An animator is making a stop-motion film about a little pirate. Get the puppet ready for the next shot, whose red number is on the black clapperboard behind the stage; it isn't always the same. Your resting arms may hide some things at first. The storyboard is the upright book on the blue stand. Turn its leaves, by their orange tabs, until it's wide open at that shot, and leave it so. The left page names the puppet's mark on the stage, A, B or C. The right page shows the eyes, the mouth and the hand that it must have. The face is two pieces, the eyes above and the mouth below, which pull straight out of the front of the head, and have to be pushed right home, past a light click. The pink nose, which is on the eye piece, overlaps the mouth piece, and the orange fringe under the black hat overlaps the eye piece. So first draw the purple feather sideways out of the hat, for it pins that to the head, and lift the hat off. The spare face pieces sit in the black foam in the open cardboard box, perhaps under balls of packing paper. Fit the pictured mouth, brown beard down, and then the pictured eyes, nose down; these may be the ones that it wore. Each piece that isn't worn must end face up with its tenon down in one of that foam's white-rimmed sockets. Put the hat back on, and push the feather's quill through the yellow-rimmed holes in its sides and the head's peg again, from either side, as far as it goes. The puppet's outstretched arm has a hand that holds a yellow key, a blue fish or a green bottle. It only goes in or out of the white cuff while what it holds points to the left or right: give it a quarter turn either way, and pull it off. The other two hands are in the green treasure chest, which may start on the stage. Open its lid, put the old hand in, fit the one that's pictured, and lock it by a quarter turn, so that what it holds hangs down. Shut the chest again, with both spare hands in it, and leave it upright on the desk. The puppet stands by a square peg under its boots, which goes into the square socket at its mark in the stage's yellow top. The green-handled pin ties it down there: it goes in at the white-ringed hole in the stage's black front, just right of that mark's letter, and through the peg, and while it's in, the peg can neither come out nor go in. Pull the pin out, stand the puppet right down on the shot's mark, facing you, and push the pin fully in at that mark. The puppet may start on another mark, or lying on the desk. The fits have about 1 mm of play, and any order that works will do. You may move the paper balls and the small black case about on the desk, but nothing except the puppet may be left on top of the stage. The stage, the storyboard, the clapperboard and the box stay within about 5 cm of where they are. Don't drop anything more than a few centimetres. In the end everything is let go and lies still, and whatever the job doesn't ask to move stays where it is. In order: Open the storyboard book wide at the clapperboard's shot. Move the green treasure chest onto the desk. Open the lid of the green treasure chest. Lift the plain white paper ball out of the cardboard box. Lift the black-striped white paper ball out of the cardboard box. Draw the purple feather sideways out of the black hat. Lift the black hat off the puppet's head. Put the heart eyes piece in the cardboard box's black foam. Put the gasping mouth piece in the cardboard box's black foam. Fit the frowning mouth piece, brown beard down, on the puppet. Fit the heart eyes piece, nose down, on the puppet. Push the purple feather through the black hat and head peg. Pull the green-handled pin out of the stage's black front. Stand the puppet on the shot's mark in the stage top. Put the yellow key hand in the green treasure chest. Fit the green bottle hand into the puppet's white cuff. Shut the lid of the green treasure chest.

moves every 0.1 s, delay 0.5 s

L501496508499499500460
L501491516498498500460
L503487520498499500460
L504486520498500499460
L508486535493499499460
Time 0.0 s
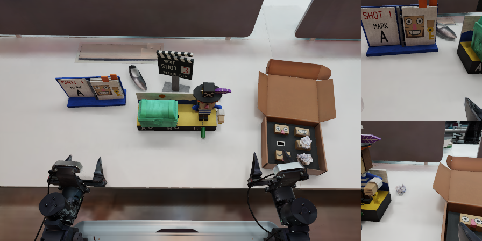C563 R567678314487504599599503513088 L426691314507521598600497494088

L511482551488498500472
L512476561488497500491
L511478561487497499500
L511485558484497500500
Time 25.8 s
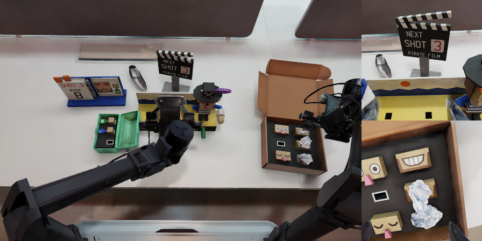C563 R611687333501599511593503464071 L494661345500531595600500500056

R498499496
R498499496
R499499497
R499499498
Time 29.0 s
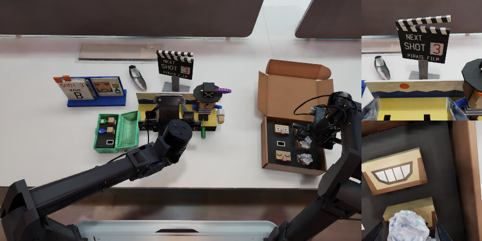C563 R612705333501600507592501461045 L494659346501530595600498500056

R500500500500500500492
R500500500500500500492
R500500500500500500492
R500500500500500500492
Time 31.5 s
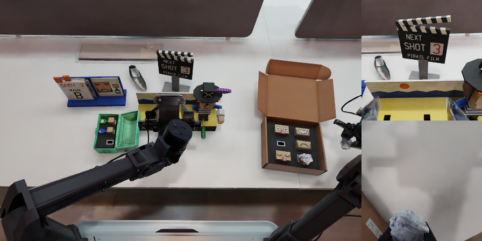C563 R644701330505600507581500441024 L494659346501530595600498500056

R498506501
R499502502
R499502502
R499502502
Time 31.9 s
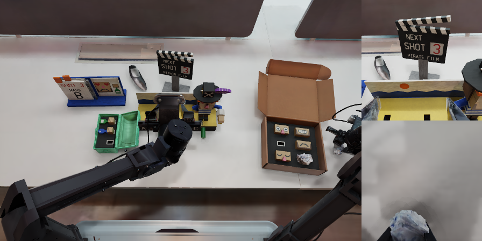C563 R646716331504600507581501441024 L494659346501530595600498500056

R499502502
R499501501
hold
hold
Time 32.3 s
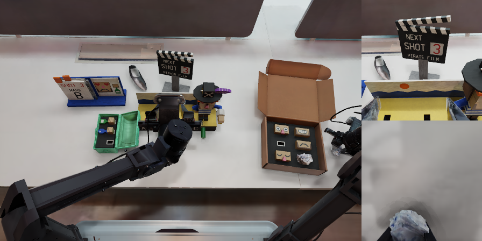C563 R645718330504600507581501441024 L494659346501530595600498500056

hold
R500501500500500500524
R500500500500500500524
R500500500500500500514
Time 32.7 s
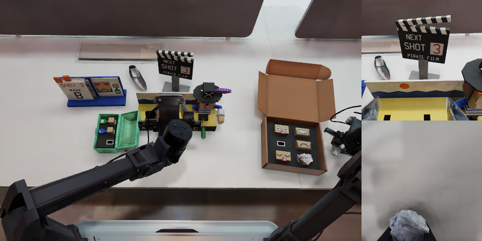C563 R645718331503600508581502441024 L494659346501530595600498500056

hold
hold
hold
hold
R500487500
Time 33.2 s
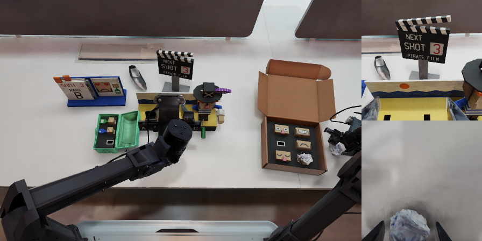C563 R645718331503600508581502441046 L494659346501530595600498500056

R500473500
R498460500500499500500
R496452498500498499500
R479457492500492499525
R462465486499486500525
R450472483498481500513
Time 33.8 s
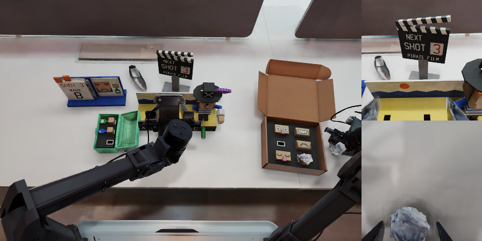C563 R645716331503600507581502441047 L494659346501530595600498500056

R447476482499479500500
R447477482499478500500
R447478482499478500500
R456489486500481499500
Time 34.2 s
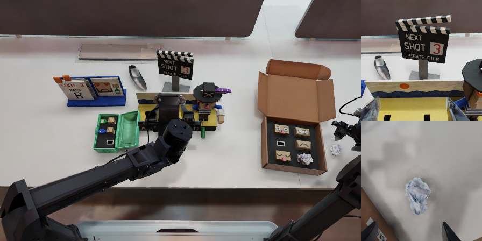C563 R641701330503600508584502445064 L494659346501530595600498500056

R465499490501484499500
R481515494501491499500
R493525496500497500500
R499517499
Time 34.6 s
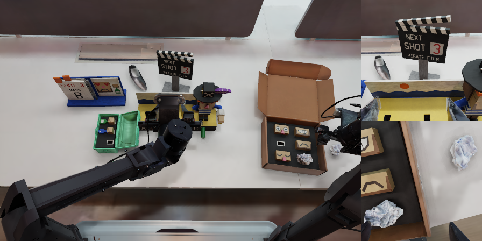C563 R621692323501600507595501469071 L494659346501530595600498500056

R501505502
R502499502
hold
hold
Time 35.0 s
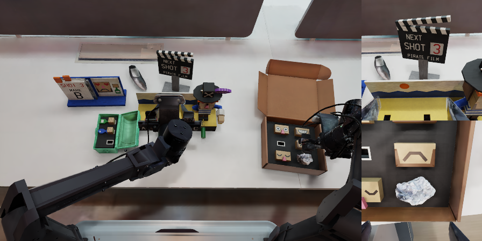C563 R609693318500600507599501486071 L494659346501530595600498500056

hold
R502511503
R504522506501499499500
R504528505
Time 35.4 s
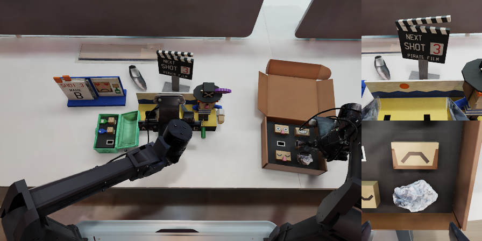C563 R609696318500600507599501486071 L494659346501530595600498500056

R503526504500499499500
R501522501499500499500
R499519498498500500500
R500511498
R501504499
R501501499499500499495
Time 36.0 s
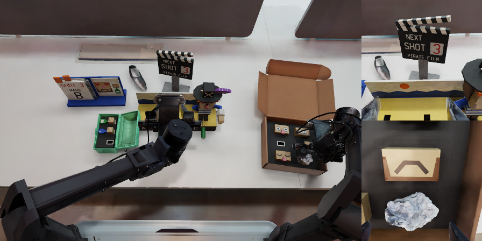C563 R610704319500600507599501486071 L494659346501530595600498500056

R501501499499500499495
R501501499499500499492
R501501499499500499492
R501501499500500500492
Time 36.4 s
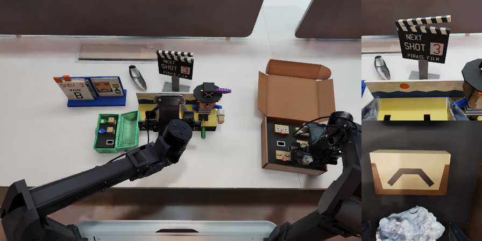C563 R609710319499600506599502487071 L494659346501530595600498500056

R500500499500500500492
R500500499500500500492
R500500500500500500492
R500500500500500500492
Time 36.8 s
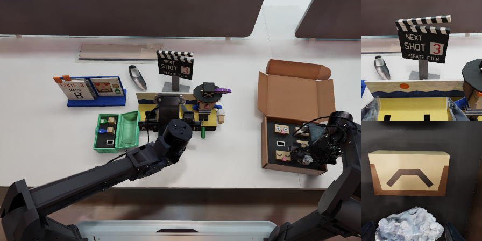C563 R609710319500600506599501487063 L494659346501530595600498500056

R500500500500500500492
R500500500500500500492
R500500500500500500495
R500500500500500500495
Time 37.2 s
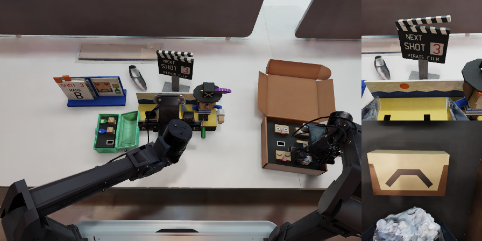C563 R609710319500600505599501487052 L494659346501530595600498500056

R500500500500500500506
hold
hold
hold
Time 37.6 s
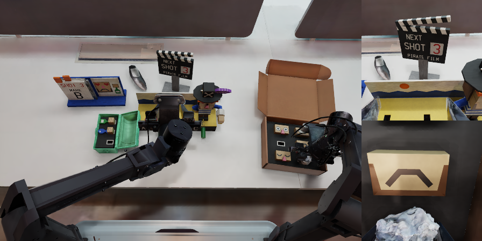C563 R609710319500600505599501487049 L494659346501530595600498500056

R499487498
R499474497499500501500
R508467499500501500500
R516469500
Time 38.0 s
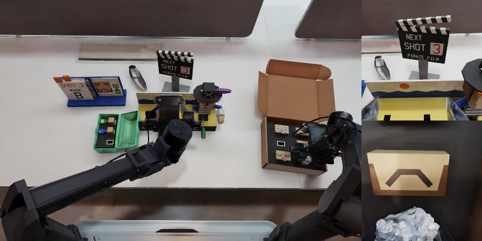C563 R609710319500600505599501487049 L494659346501530595600498500056

R532483496500502500500
R543495493499503501500
R549502492499503501500
R549501494500502501500
R547504496501501501500
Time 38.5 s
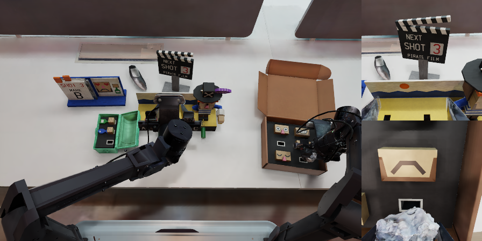C563 R611702319500600505599501486049 L494659346501530595600498500056

R545509496501502501500
R528522498
R513532500
R505534505502498500500
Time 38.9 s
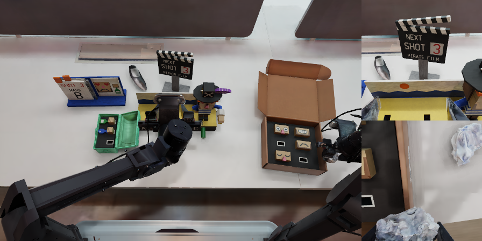C563 R629699317500600504598500480049 L494659346501530595600498500056

R505533507503499498500
R502525505502499499500
R498519501501500501500
R497510500
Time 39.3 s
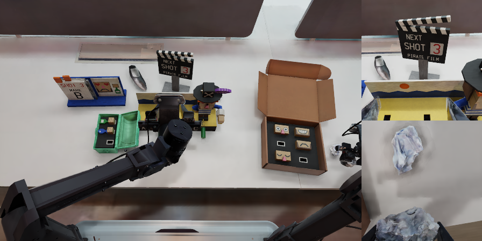C563 R643704315500600504597501476049 L494659346501530595600498500056

R498504502
R500500503
R499500502
R499500502
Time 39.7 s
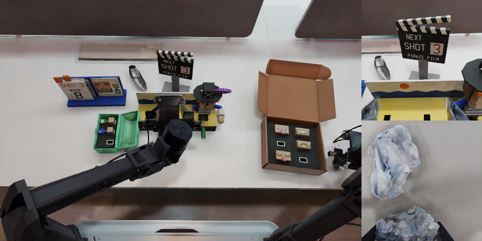C563 R644717315501600505597501478049 L494659346501530595600498500056

R499500502
hold
hold
hold
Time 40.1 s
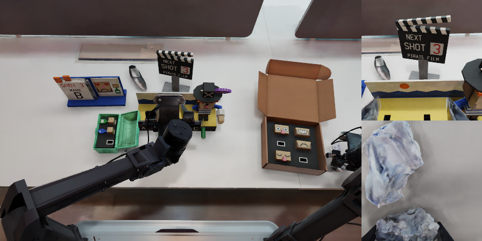C563 R644719315500600505597501478049 L494659346501530595600498500056

hold
R500500501500500500524
R500500500500500500524
R500500500500500500514
hold
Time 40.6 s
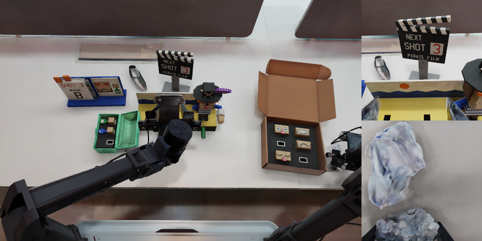C563 R643719315499600505597502478049 L494659346501530595600498500056

hold
hold
hold
R500483500
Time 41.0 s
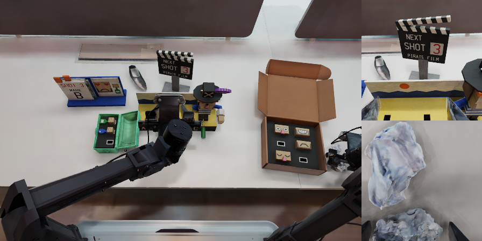C563 R643719315499600505597502478071 L494659346501530595600498500056

R500467500
R495454502501497500495
R489449503503494501495
R469457511508484503492
R453465518512475504492
R444470524515470505492
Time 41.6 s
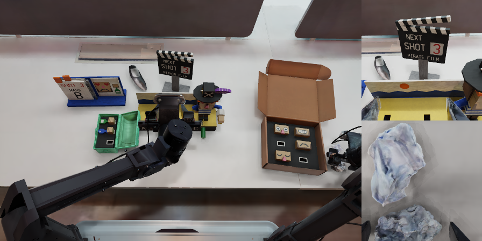C563 R643718315499600505597502478072 L494659346501530595600498500056

R444473524516469506492
R445473523517469505492
R445473523517469505492
R444472524517469505492
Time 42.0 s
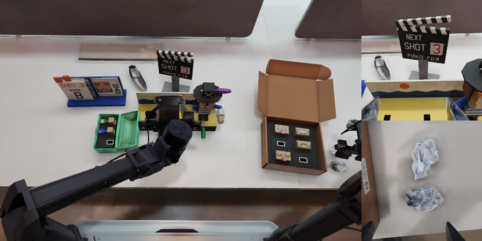C563 R638699319497599513599504490064 L494659346501530595600498500056

R444473524517469505492
R444471523517469505492
R445470523518469505492
R444470523518469505492
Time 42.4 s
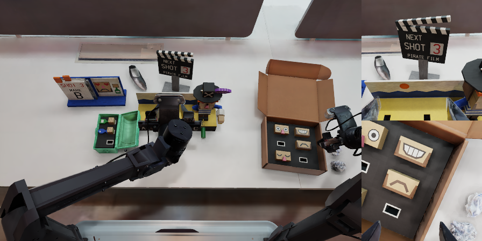C563 R620690327485595528597509524053 L494659346501530595600498500056

R444470523518469505493
R444471523517469506500
R445472522516469506500
R445472521517470506500
